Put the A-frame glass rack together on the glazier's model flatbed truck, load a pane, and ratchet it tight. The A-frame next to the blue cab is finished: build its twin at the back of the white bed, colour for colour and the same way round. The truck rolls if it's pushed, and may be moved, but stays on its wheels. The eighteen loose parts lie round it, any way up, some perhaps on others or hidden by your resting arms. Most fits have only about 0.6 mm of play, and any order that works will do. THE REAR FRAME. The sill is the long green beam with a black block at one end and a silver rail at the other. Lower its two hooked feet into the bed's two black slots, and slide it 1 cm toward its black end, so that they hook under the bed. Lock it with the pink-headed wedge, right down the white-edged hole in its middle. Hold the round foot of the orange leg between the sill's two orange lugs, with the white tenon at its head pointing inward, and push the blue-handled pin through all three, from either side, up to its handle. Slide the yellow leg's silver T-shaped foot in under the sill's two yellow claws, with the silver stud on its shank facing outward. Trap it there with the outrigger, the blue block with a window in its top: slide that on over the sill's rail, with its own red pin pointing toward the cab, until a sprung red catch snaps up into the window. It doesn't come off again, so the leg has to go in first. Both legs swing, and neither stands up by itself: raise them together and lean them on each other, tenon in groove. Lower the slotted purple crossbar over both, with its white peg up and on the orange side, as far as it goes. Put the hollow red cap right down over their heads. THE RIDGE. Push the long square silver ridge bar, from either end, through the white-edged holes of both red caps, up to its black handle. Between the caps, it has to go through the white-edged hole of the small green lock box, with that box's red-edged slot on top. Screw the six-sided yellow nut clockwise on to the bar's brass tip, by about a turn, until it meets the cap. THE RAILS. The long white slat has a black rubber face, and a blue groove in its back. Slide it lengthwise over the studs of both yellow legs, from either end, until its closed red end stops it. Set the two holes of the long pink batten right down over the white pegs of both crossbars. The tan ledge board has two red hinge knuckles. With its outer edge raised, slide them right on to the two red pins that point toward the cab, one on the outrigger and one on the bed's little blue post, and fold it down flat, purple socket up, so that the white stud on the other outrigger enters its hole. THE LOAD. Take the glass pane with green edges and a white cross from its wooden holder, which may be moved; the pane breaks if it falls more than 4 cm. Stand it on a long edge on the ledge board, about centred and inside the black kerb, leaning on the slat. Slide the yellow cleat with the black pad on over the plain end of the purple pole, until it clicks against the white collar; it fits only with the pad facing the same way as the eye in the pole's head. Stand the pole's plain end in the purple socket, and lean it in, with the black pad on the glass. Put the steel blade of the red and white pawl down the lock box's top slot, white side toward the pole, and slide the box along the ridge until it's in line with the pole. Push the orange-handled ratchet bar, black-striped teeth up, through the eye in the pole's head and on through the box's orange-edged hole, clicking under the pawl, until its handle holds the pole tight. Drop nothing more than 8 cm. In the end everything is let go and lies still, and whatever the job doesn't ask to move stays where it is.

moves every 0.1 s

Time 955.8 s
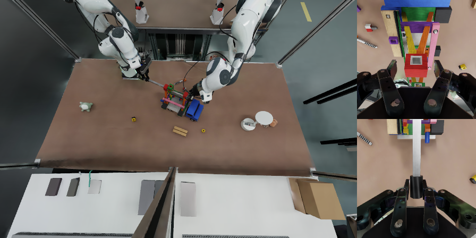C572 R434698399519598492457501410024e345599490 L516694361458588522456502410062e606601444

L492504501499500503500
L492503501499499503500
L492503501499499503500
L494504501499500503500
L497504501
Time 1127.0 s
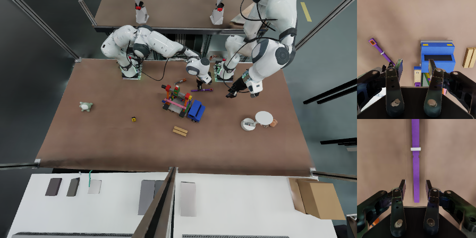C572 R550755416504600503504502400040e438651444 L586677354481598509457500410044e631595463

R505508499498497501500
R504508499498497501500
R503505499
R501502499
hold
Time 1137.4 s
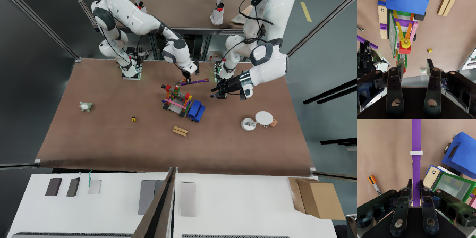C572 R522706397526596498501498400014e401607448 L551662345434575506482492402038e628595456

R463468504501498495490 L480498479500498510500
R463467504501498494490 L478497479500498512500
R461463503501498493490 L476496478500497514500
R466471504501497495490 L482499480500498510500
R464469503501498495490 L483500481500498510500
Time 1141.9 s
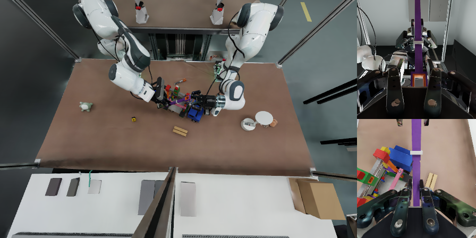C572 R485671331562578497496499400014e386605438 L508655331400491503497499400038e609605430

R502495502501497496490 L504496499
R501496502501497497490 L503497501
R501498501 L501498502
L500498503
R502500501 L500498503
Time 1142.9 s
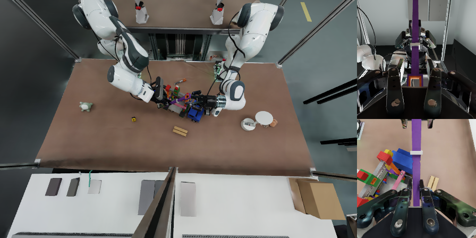C572 R485669331565576499499500400014e386605437 L509655331400491503498499400038e609605430

L501499502
L501500502
L501501502
L501501502
L501501502
L501501502
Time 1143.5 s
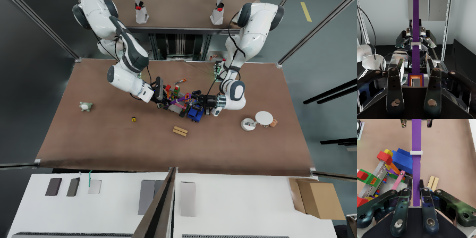C572 R485669331565576499499500400014e386605437 L509654331400491502498499400038e609605430

hold
hold
hold
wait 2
L494500500
L488499500
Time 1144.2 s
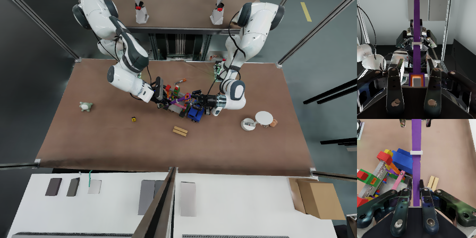C572 R485669331565576499499500400014e386605437 L509654331400490503498499400038e609605431

L488499500
L485499499
L485498497500498500500
L484497496
L485497495
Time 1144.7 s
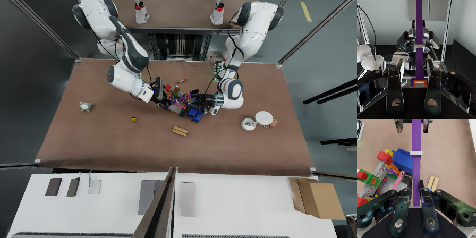C572 R485669331565576499499500400014e386605437 L506655333400490502498500400038e609605431

L486497495
L488498494
L488498494
L487498493
L489498493
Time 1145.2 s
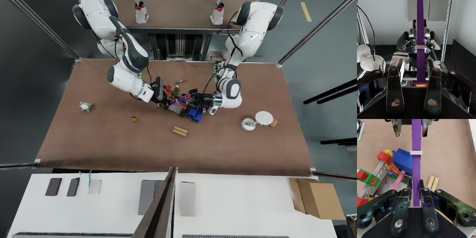C572 R485669331565576499499500400014e386605437 L503654333400490502498500400038e608605432

L490498493
L492499493
L492500493
L492500493
L492500493
L493500494
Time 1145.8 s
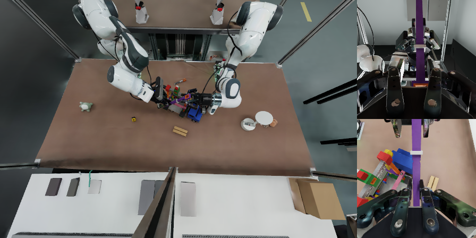C572 R485669331565576499499500400014e386605437 L502653333400490501499499400038e608605432

L495502494
L497503495
L498504495
L499503497
L500502498
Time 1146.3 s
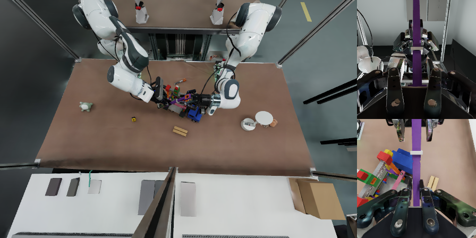C572 R485669331565576499499500400014e386605437 L501654332400491501499499400038e607606431

hold
L502498501
L502498501
L502498501
L502498502
L502498502
L502498502
L502498502
L502498502
L501498502
L501499502
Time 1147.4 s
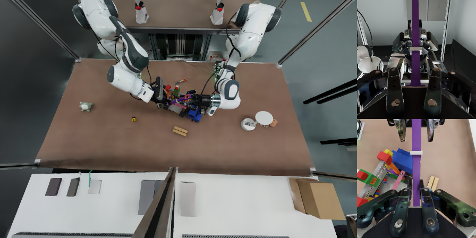C572 R485669331565576499499500400014e386605437 L501654331400491501499499400038e606606430

L501499502
hold
L501500502500500501462
L501500501500500501462
L501500501500500500463
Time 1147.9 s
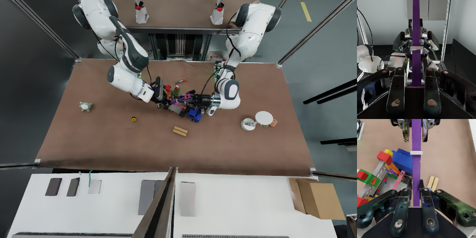C572 R485669331565576499499500400014e386605437 L501654331401490502498499400022e606606430

L501501501500500500478
L501501501500500500486
L501501501500500500486
R500500500500501500518 L501501501500500500486
R500500500500501500518
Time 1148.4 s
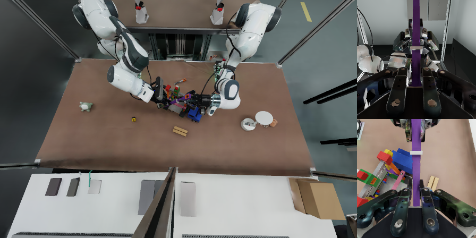C572 R485669331565576499499500400018e386605437 L501654331401490502498499400014e606606430

R500500500500501500518
R500501501499500500509
hold
L500498500
R500501502 L500498500
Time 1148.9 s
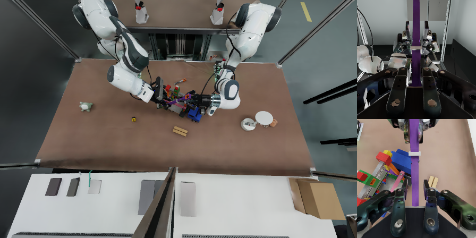C572 R485669331565576498498500400032e386605437 L501654332400490502498500400014e606606430

R499501502 L500498500
R499501502
R499501502
R499501502
R499501501
hold
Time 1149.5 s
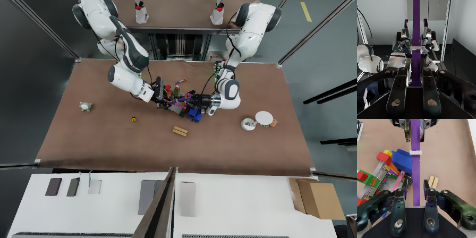C572 R485670331565576498498500400032e386605438 L501654332401490502498499400014e607606430

hold
hold
hold
R491491500
R483481500
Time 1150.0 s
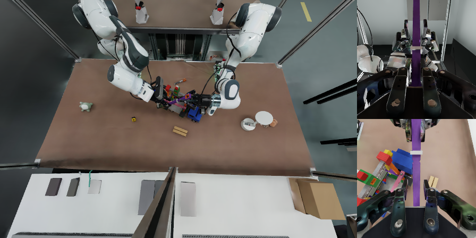C572 R485669331565576498498499400032e385605438 L501654332401490502498499400014e607606430

R475472500
R469468502
R464480506502499503500
R462493510502499506500
R458506515503499508500 L500501501494500499490
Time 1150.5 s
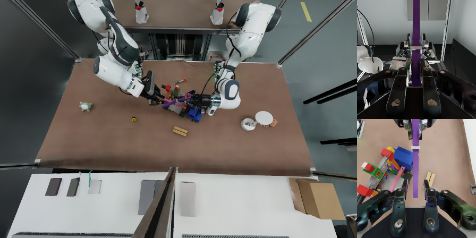C572 R476660331564577497498497400032e381602442 L501654332401490502498499400014e607606430

R456513518503500509500 L501501503488500498490
R458512518503500509500 L501502504486500498490
R456511519503500509500 L501502505484500497490
R454510520503500509500 L502503506484500496490
R453510520503501510500 L502503507483500495490
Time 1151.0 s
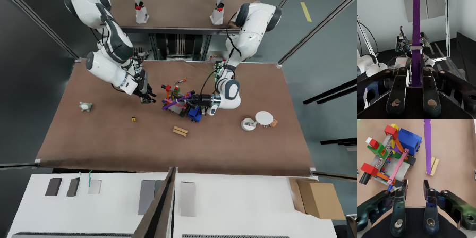C572 R461665336555584498499498400032e377599448 L501654332400490502500482402014e607606430

R451510520502501510500 L502504507483500495490
R451509521502501510500 L503505507483500495490
R452509521503502510500 L503506506483500494490
R451509521503502510500 L503507506483500494490
R451509520503502510500 L503506506482500494490
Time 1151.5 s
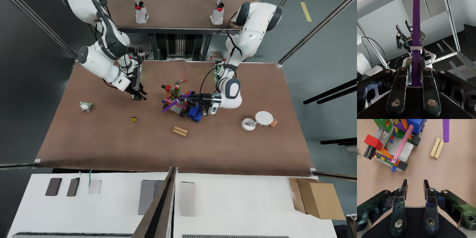C572 R444669343544590498500498400032e371596456 L502654334400493504499461408014e607605431

R452509519503502510500 L502506506483500494490
R452508519503503510500 L502506507483500494490
R451508520502503511500 L502506507482500494490
R452507519502503510500 L502507507482500495490
R452507520502503510500 L502507507482500494490
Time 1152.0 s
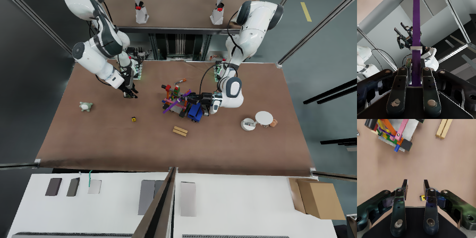C572 R426674349531595499501498400032e366595463 L502654335400497506497439421014e608605432

R451507520502503510500 L501508508481500494490
R457506518502504509500 L501507507483500494490
R459505517502504508500 L501506508481500494490
R460504516502504508500 L502507509478501494490
R463503514502504508500 L502507509475501494490
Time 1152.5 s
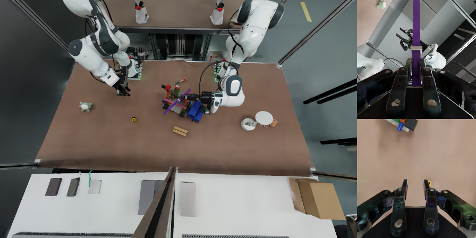C572 R411678355521598499502499400032e363595470 L503655337400502507494421439014e609604434

R467502512502504507500 L503507509474502494490
R473500510502504506500 L503507509474502494490
R476499508502504505500 L503507509474502494490
R480504502503511502530 L503507509474502494490
R482509497505519499530 L502507509474503494490
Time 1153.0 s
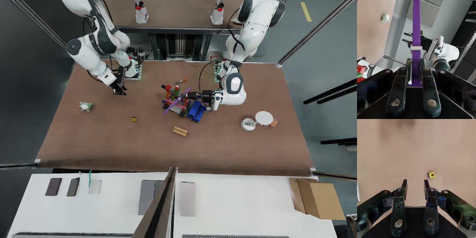C572 R403680358516599500498500400039e361595473 L504656339401507509490406469014e610603435

R483513492507525498529 L502506509474503494490
R486515487507528496517 L503506508474503494490
R490517483507529494500 L503506508474504494490
R493520480508530493500 L503506508474504495490
R493521478509530494500 L503506508474504495490
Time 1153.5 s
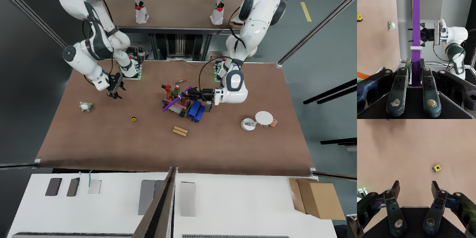C572 R397686357520598502468508406062e361595471 L504656342402514511487401502014e611602437

R494522477510530494500 L503507508474504495490
R494522477510530494500 L503507509474505495490
R494521476511530494500 L504506509474506495490
R494521476511529494500 L504506508474506495490
R494520476511529494500 L504506507474506495490
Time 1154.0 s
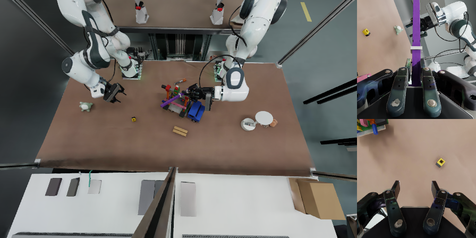C572 R394694354526596505442520421062e362595466 L505657344403519513486407533014e612601439

R494520475511529494500 L503505507474506496490
R494520474512529495500 L503505507474506496490
R495520474513529495500 L503506507475506496490
R495520473513529495500 L504506507475506496490
R495520472513528495500 L504506508475507496490
